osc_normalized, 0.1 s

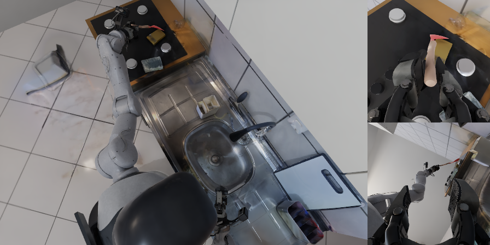R 297 -62 200, 46 81 35, 45 13 -88, 58. L 361 886 273, 72 53 -45, 62 -78 8, 10. Camera 153 25 1203, 16 26 -95, 86 -51 0

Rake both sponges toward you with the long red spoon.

[0.000, 0.000, 0.000, 0.000, 0.000, 0.000, 0.03, -0.080, -0.007, 0.005, -0.005, 0.020, 0.015, 1.00]
